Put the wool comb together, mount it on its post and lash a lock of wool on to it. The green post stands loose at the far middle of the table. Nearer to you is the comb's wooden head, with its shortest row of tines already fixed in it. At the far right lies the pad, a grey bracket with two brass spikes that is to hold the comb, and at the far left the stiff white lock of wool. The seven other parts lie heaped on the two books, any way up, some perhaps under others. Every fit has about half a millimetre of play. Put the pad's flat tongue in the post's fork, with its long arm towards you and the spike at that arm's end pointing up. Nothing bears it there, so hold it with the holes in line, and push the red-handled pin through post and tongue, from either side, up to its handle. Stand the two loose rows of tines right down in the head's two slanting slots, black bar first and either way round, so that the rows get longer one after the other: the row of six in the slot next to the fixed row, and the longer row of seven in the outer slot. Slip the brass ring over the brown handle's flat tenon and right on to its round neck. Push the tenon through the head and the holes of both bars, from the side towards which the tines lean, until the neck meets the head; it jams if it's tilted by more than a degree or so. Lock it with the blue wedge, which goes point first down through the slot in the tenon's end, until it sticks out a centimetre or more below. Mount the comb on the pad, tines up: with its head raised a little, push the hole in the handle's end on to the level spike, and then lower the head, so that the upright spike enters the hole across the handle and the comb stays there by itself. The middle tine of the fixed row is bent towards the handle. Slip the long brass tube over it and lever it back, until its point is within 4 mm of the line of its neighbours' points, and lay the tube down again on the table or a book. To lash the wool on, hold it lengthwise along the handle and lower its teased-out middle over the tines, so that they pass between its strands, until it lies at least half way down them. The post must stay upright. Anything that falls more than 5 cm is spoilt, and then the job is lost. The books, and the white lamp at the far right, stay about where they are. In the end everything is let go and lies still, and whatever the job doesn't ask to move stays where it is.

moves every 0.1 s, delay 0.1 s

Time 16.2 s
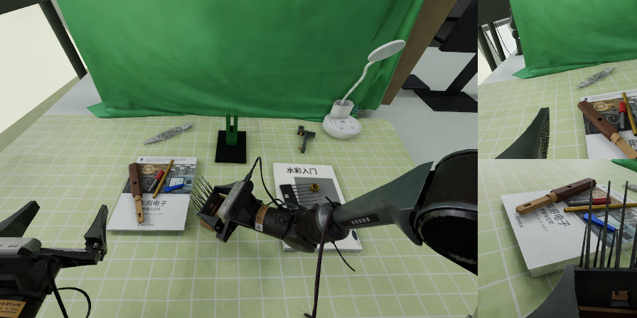C548 R484617316416533543542491590073 L430585293492507599598518506100

R504506502494503502490
R504504503494503503490
R504503503494503503490
R503501503496503502490
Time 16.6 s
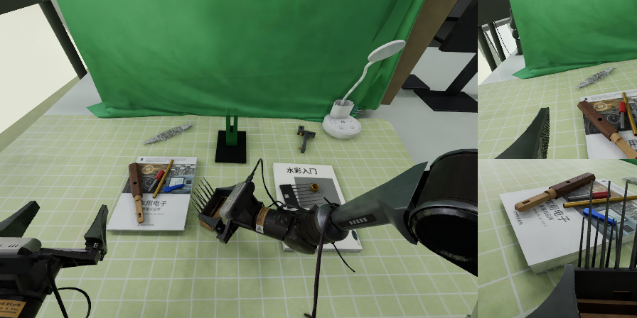C548 R485619316416534543544496590073 L430585293492507599598518506100

R501499503498502501490
R501499503
R501499503
R501499503
R501499503
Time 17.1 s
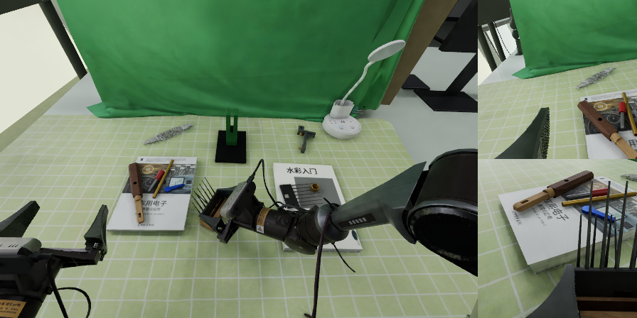C548 R485619316416534543545498589073 L430585293492507599598518506100

R501499503
R501499502
R501499502
hold
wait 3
